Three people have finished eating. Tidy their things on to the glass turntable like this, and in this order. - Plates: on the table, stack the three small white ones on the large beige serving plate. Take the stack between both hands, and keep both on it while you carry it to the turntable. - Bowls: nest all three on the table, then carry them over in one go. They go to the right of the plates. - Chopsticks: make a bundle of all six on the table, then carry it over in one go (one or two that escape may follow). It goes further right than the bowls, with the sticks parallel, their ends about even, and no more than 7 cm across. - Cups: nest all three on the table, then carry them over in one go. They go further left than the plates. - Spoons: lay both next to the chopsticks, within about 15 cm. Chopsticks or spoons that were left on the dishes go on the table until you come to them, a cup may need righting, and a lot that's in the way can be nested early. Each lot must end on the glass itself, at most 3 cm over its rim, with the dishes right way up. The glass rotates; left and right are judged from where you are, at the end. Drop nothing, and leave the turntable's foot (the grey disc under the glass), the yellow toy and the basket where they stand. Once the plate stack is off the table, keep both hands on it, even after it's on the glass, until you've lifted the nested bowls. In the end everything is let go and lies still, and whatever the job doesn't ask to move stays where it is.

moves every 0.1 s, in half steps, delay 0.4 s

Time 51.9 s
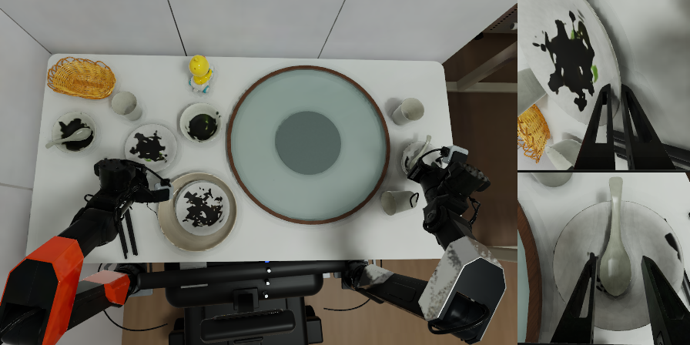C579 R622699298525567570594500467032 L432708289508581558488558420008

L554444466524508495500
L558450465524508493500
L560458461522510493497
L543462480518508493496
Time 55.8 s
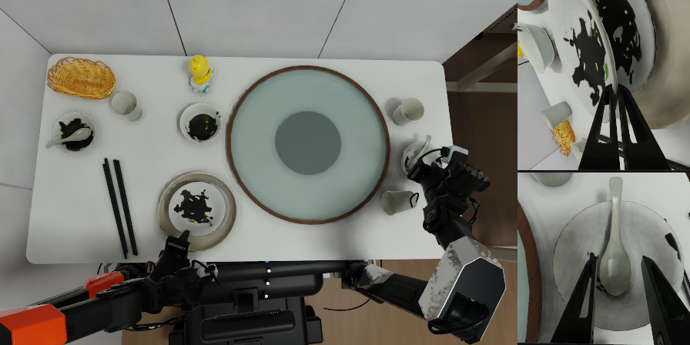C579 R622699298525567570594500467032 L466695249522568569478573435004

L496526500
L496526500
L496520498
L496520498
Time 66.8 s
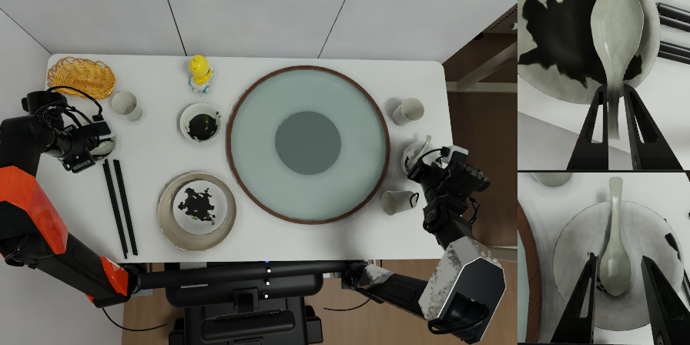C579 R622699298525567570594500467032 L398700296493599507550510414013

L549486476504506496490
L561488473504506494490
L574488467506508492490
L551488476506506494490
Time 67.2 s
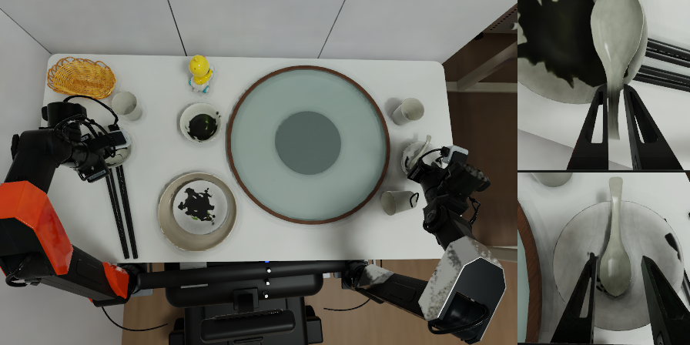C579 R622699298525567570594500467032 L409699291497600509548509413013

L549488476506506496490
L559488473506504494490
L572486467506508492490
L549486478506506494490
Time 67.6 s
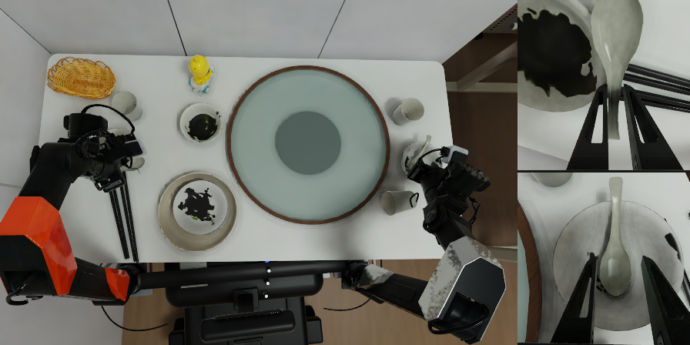C579 R622699298525567570594500467032 L419699286500600510546509412013

L549488476506506494490
L561490473506506494490
L574490465504510492490
L551490476504508494490
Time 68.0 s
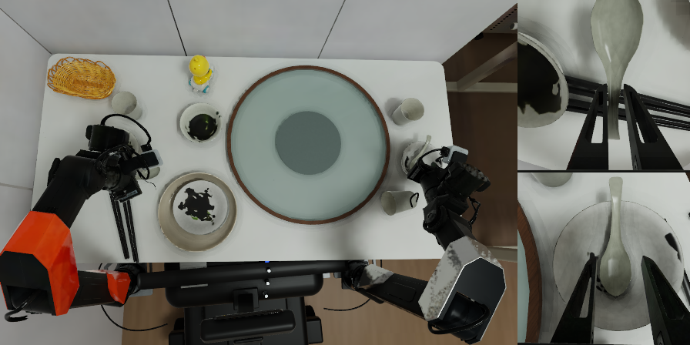C579 R622699298525567570594500467032 L430698280504599511545508411013

L549490476506506494490
L559490473506504492490
L572488465506510492490
L549490476504508494490
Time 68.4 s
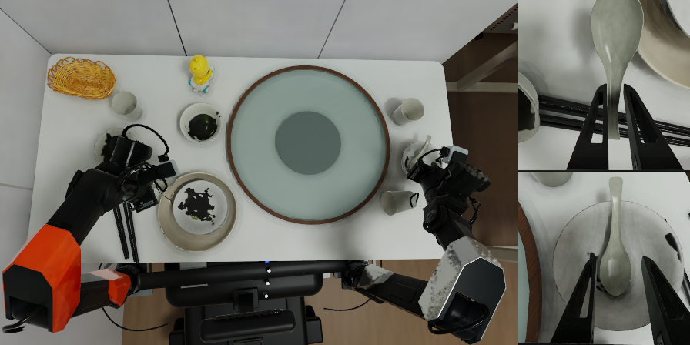C579 R622699298525567570594500467032 L441698275507599512543508410013

L551490476504508494490
L561492471504504492490
L574490465506508490490
L549490476504508492490
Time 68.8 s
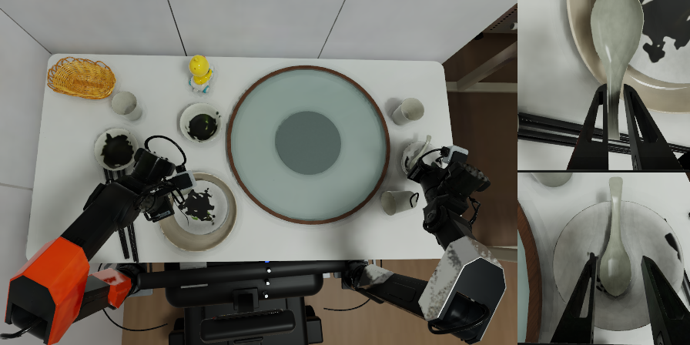C579 R622699298525567570594500467032 L451697270510599513541508409013

L549492474504508494490
L559492471504506492490
L574494465504510490490
L549494478504506492490
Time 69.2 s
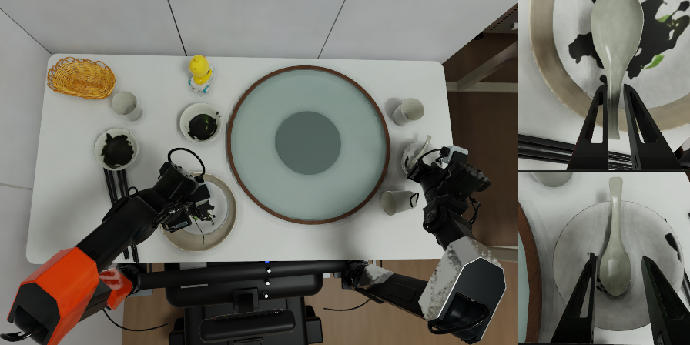C579 R622699298525567570594500467032 L462697264514598514539508408013

L551494478504506494490
L561496473504504492490
L576498465504510490490
L551498476502508494490
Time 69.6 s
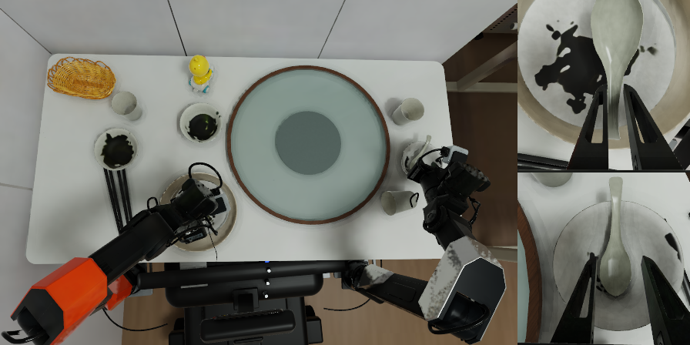C579 R622699298525567570594500467032 L474697258519597515536507407013

L551498476502506494490
L563500473502504492490
L576502463502508490490
L551502476502506494490
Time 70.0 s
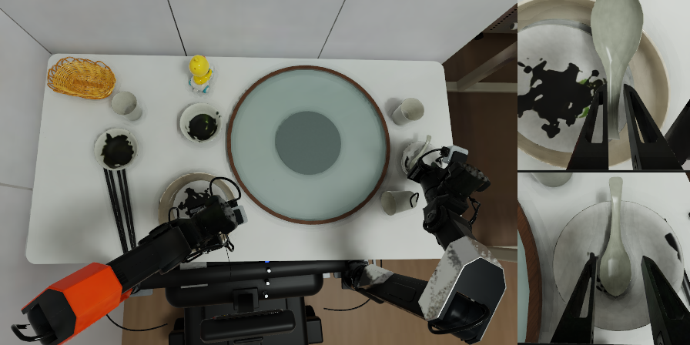C579 R622699298525567570594500467032 L483698253522596516535508407013

L549508476502506494490
L559512473502506492490
L568516467502508492490
L549512476502506494490
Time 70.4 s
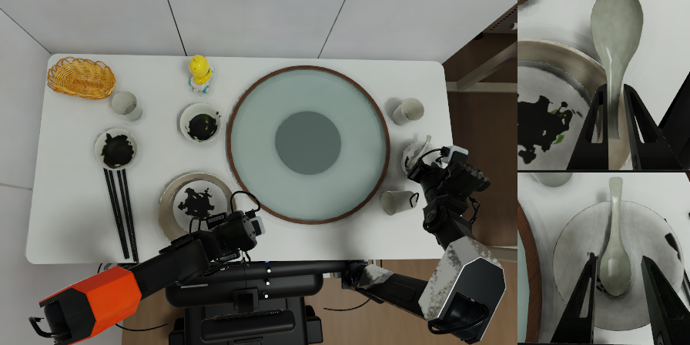C579 R622699298525567570594500467032 L494699248525595516533507406013

L533520485502504494490
L524526491502502494490
L517530489500504496490
L513526489
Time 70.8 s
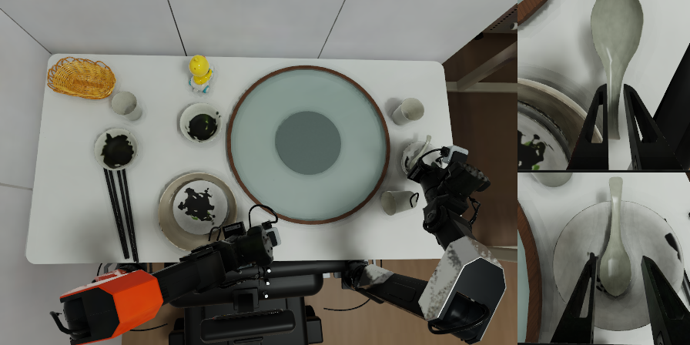C579 R622699298525567570594500467032 L503702244529594517531508405013

L512516493
L510510492500502496490
L508510494
L504510496
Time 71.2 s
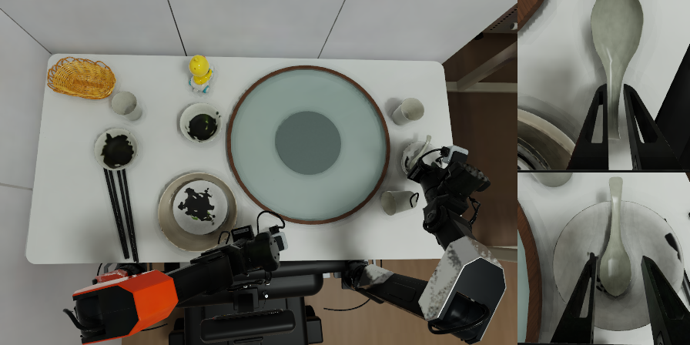C579 R622699298525567570594500467032 L508708242532593518530508405013

L502510498
L502510498
L502506498
L504500498
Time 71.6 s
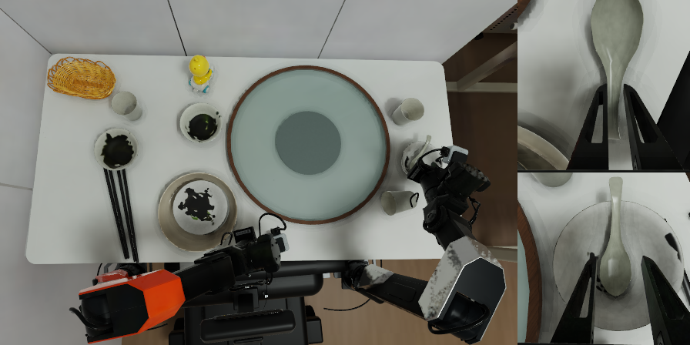C579 R622699298525567570594500467032 L509711241532593517529508405013

hold
hold
hold
hold
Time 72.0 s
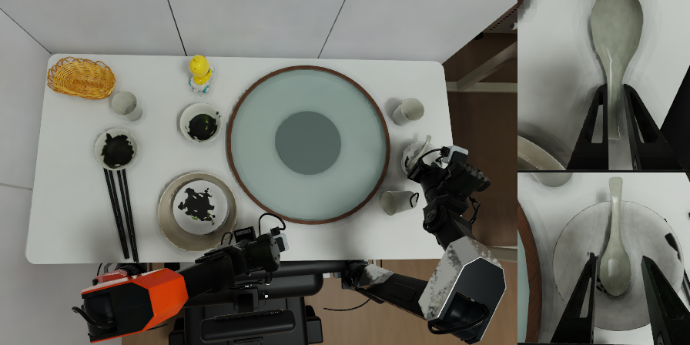C579 R622699298525567570594500467032 L509713242533593518529508405013

hold
hold
L500498498502500500514
L500498498502500500511
L500498498500500500507
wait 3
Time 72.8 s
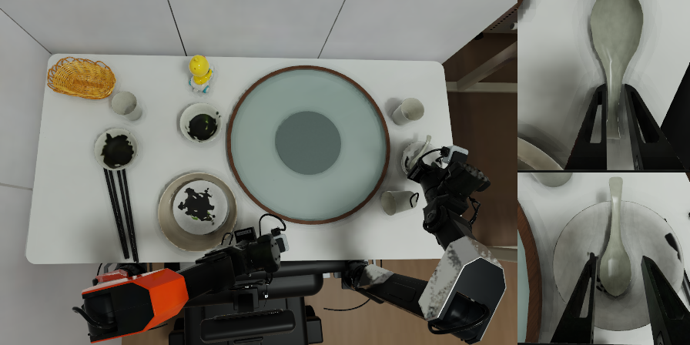C579 R622699298525567570594500467032 L510713241534593518529508405019

R503514512 L498490500
R507526522500498500500 L496484498
R505526518 L496488498
R503522514 L498482498
R503518516 L496478498
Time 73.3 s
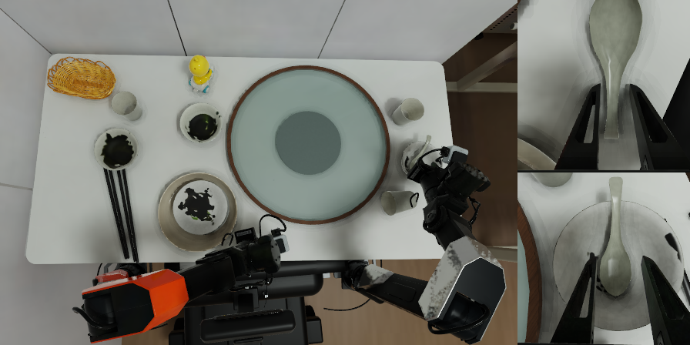C579 R623699298525566571594500467032 L510713241533593518529508405023

R503516516500498500500 L496478498
R502512508 L500484498
R502508508 L500488498
R502508510 L498488498
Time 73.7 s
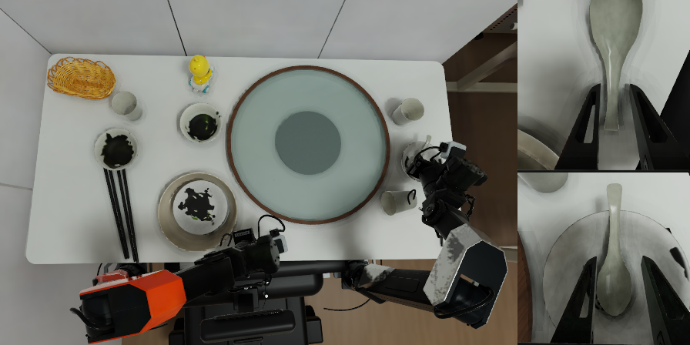C579 R624703302525566571594500467032 L508712240532593517529508405023

R503512512 L498486498
R503512512 L498486498
R501508512 L498486498
R500504508500498500468 L500490500
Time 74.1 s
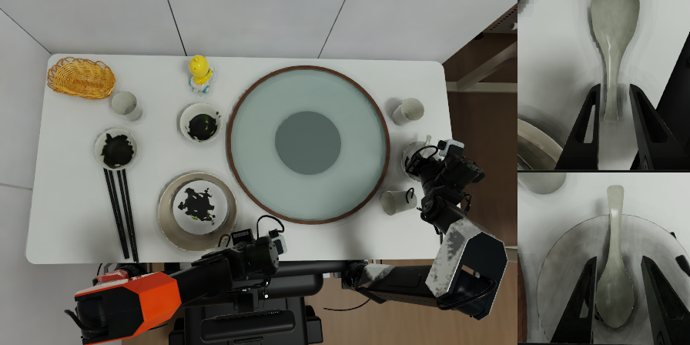C579 R625705304524567570595500467032 L507710240532593517529508405023

R500500504500498500468 L502492500
R500498502500500500483 L502496500
R500498502500500500484
R500498502502500500484
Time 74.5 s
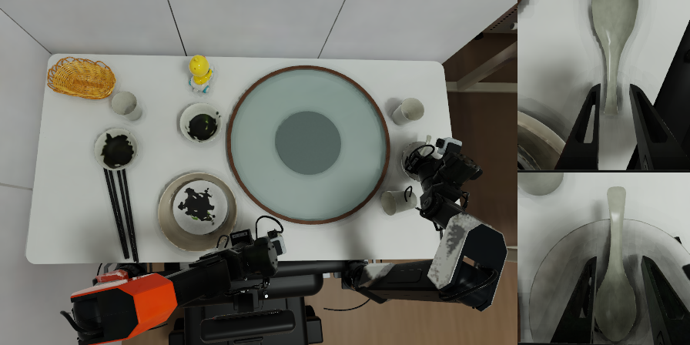C579 R625707306524567570595500468025 L507708240532593517529508405023

R500498502502500500484
hold
hold
hold
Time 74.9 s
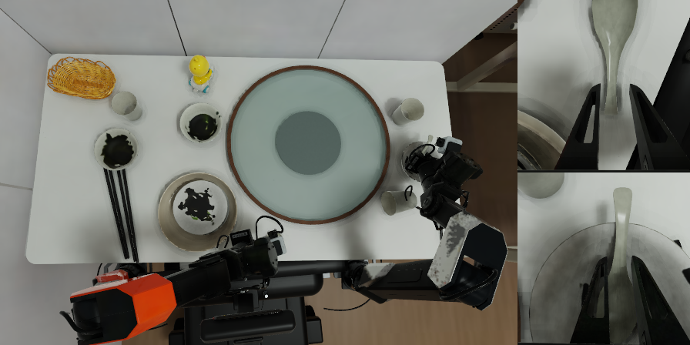C579 R626707306524567570595500468016 L507708240532593517529508405023

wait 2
R500476500 L487486523504500504505
R500452500 L474472547508500510505
R502446502 L478470549508498508500
R506446508500498498490 L476478553506498508500
R506454510496496500490 L469486561508500510500
R507448514496494500490 L463488570509496512500
R506460510 L476494547506496508500
R519476525492494500490 L476494547504498508500
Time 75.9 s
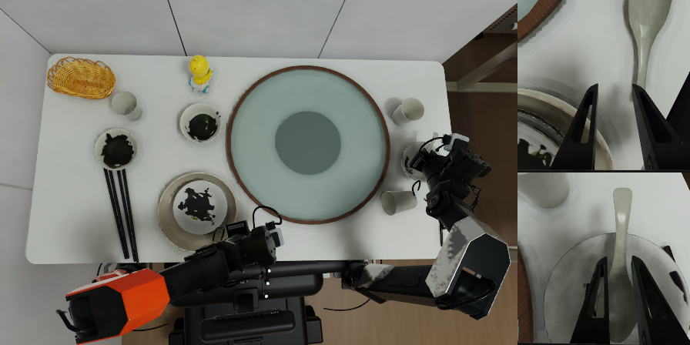C579 R626700306523568569595500468016 L503703248527594521527514405026

R528492537484488501490 L469494559505500512500
R538494552482488503490 L463494572507496512500
R527498533486492503490 L476498549506498508500
R526502535488492501490 L474498547506498510500
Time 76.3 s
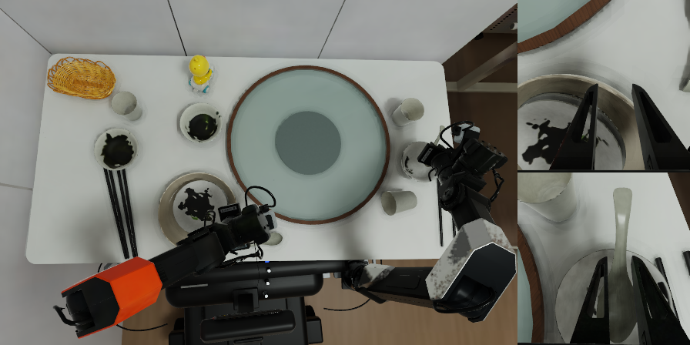C579 R626693308520570568596499472016 L498700257522594526527520406026

R526510539482488501490 L469496557505500512500
R534512550482486503490 L463494570507496512500
R525514533486492503490 L474498549504496508500
R523524525488492501490 L474500547504498510500
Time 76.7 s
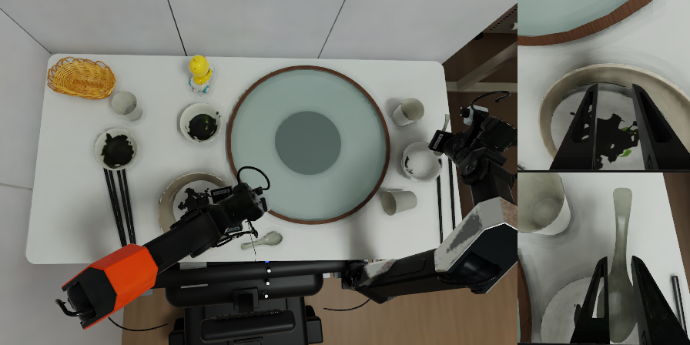C579 R631693316514578561598498480016 L492698268515594531526527407026

R517536523484486501490 L467500559505500512500
R523542529482486503490 L463498570507498512500
R515536519484492503490 L474502549504496510500
R510536510488494501490 L474504547504498510500
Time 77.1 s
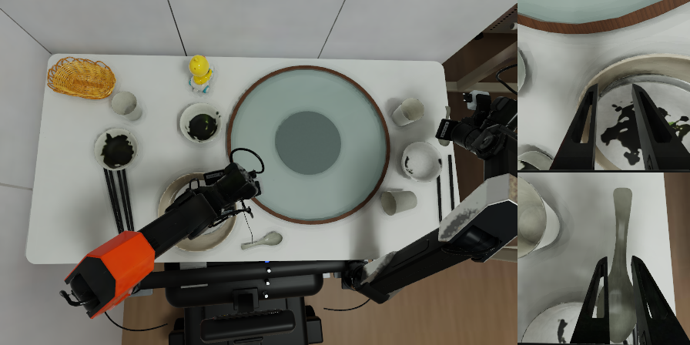C579 R636696323508585553599498489016 L486696278509593536525533409026

R504536504490492502490 L470506555505500512500
R504536504490494502490 L465508560506498510500
R502534502490494502490 L474508551504498508500
R500526500494496502490 L480516539504498508500
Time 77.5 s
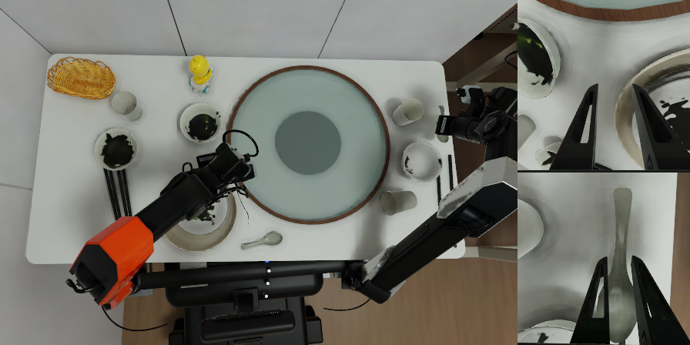C579 R639704327502590543600499498016 L481694289502591541523539411026

R500514500 L487522529504498508500
R500510498 L489524524502500506500
R500506498 L489522520
R500506498 L489520516500500504500
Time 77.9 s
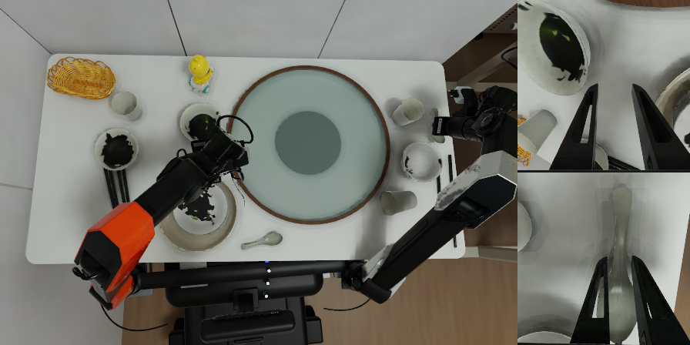C579 R639710328499592538600500502016 L475695298496590544520544412026

R500504498 L489518514500498506500
R500502498 L491518512
R500504498 L491518514500500504500
R500506498 L491516514
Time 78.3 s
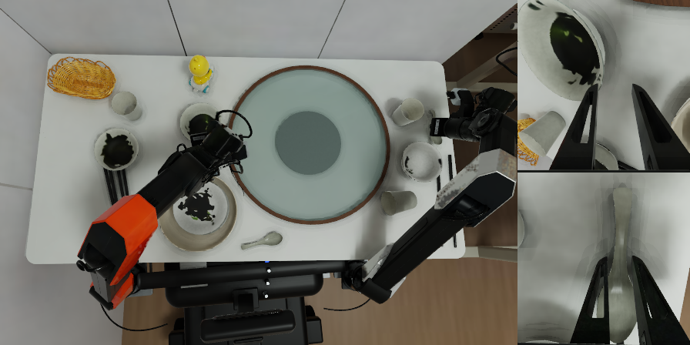C579 R639713328498593537600501502016 L474697303493588547519547414026

R500504496 L494512508
R498502496 L496510504
R498502496 L496508502
R498502496 L496508502
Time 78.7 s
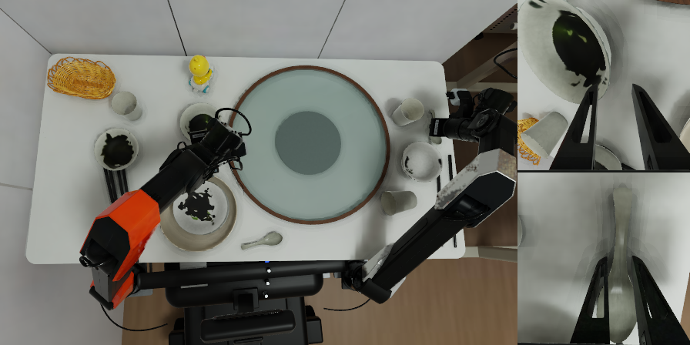C579 R639713328499593538600500502016 L473698305491588547518548414026

L496508502
L498508502
L498506500
L498504500
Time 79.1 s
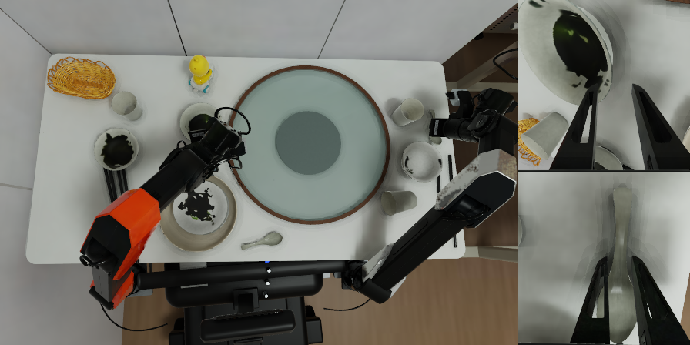C579 R639713328499593538600500502016 L472699306491588547518548414026

hold
hold
hold
hold
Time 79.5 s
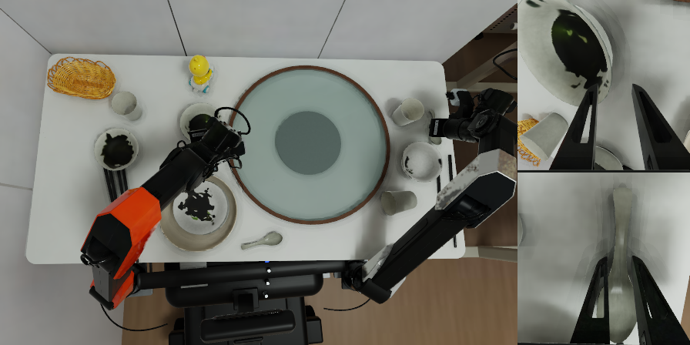C579 R639713328499593538600500502016 L472700306490588547518548414026

R500500500500500500514
R502500500500500500507
hold
hold
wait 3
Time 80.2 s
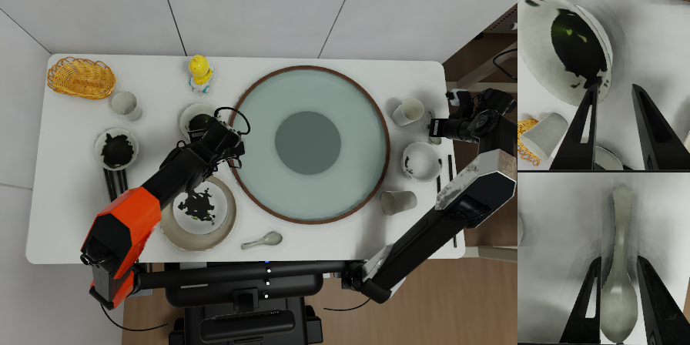C579 R639713328499593538600500503024 L472700306490588547518548414026

R500490496 L496510506
R500482494 L491518512
R500482494 L489522512
R500482496 L492516508
R500482496 L496514506
R500484496 L498512508
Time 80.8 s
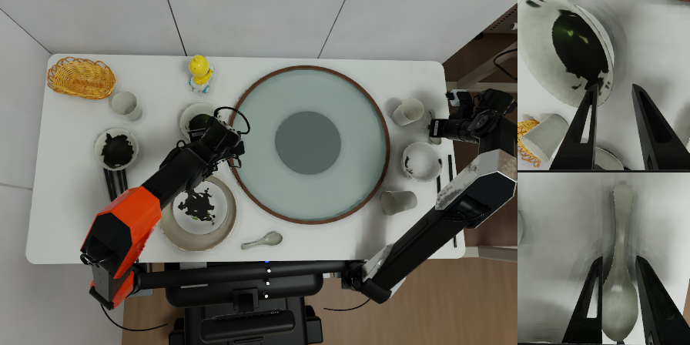C579 R639713327498593537600501503023 L471701307490587548518549414026

R502482496 L498514508
R500482496 L498514506
R500482496 L498514506
R500488498 L500508502500500502473
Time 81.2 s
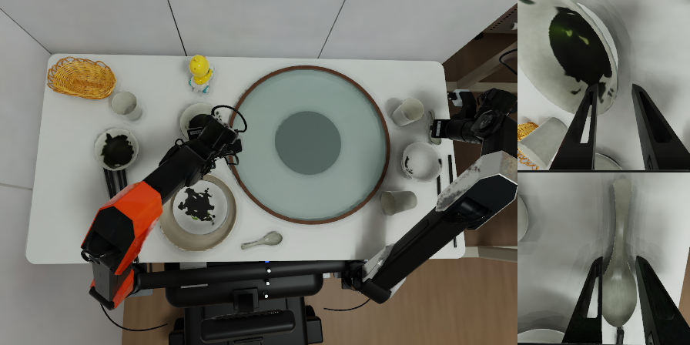C579 R639710326498593537600501503023 L470704309490587547518549414026

R500494500 L500504500500500500473
L502502500500500500487
L500500500500500500495
L502500498500500500495
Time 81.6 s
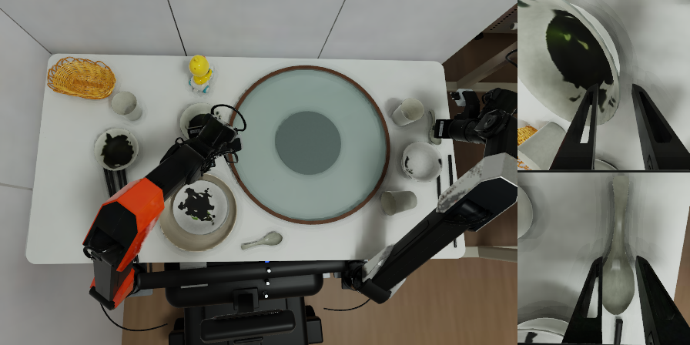C579 R639708325499593537600500503023 L469706310490587547518548414020

L500500498500500500495
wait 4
R498480492498508508505 L500474500
R499462484495518516505 L500448500
R503462474495520518500 L503454474
R504472464495518518500 L508470450506500496495
R500488466493516518500 L505482440
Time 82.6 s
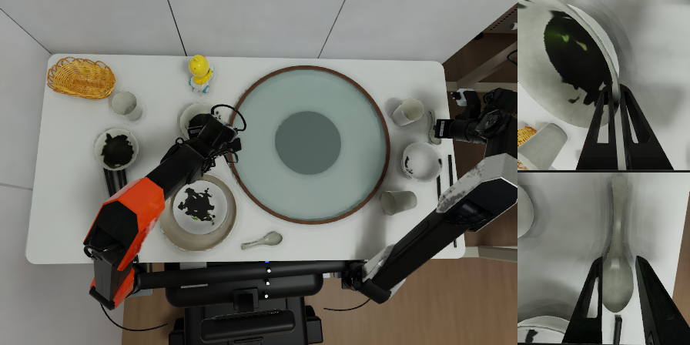C579 R639706324497593536600502501024 L469706309489588546518548414006

R498490456493518520500 L506498452
R498490446493522522500 L504512464
R499494434491526524500 L503518480
R497496434491526526500 L502520492
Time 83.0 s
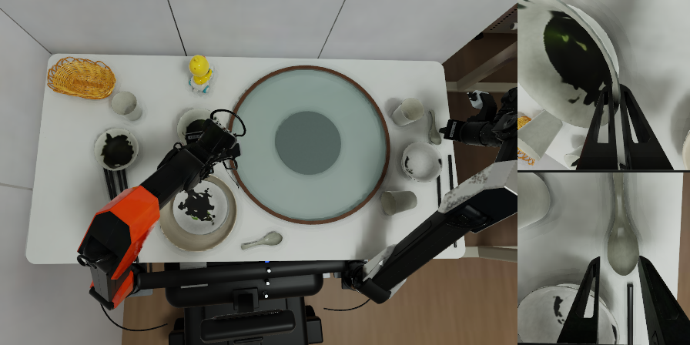C579 R639700319491594534599513489027 L469703303488589545517546413006

R495500434491524526500 L502508502
R497502436491524526500
R498502458493516516500
R500502464493512514500
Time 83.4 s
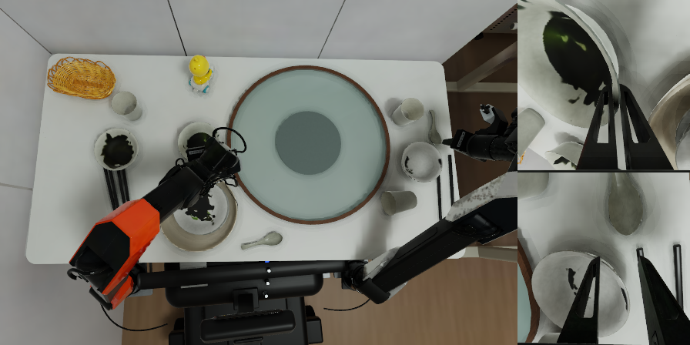C579 R638698309482593532592527473027 L469706296489588545517547413006

R496502466495512514500
R498504464493514514500
R499502470495512512500
R497506478498510510500
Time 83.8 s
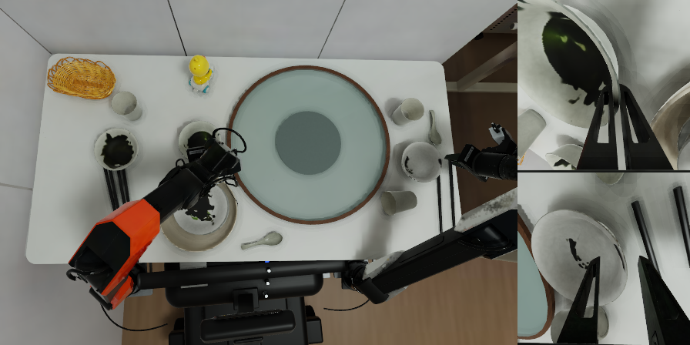C579 R638698298473591530583538460027 L469707297489588547517548414006

R495508482496508510500
R495508486496508508500
R497508486498508508500
R497508484498508508500
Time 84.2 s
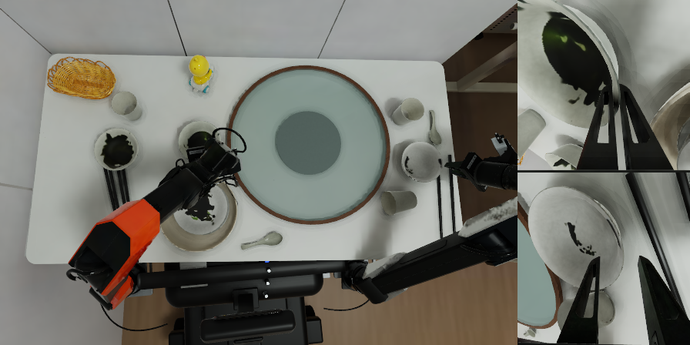C579 R637698292467590530576544452027 L469707297489588547518548414006

R499508488498508508500
R498506494
R500504498
hold
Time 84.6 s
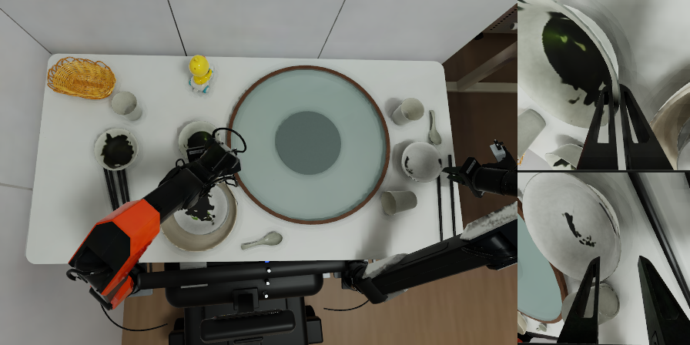C579 R636699289464588529571547448027 L469707297489588547518548414006

hold
L500500500500500500514
L500500500500500500510
L500500500500500500506
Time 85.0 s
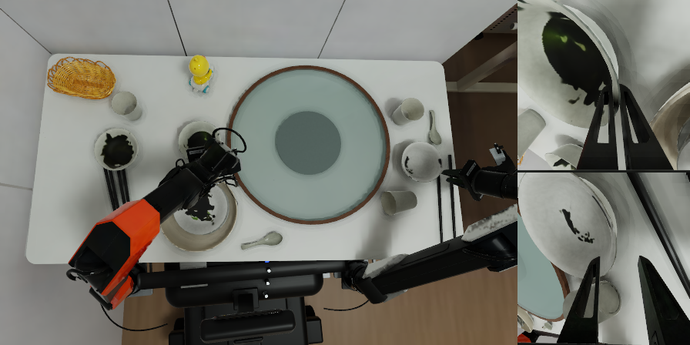C579 R635700288462588530569548445027 L469707297489588547518548414006

hold
hold
hold
R494510504 L502488496
R490518506 L502480492
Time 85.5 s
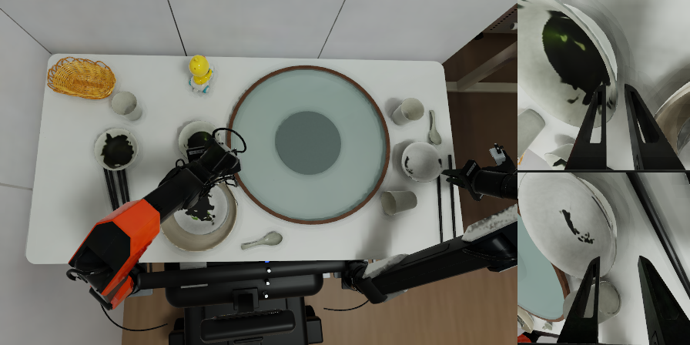C579 R635700288462588530569548445027 L469707297489588547518548414015

R486520505 L504478490
R488510505 L504480494
R492506504 L502484496
R494508504 L500484496
R492510504 L502482494
R492510506 L502480494
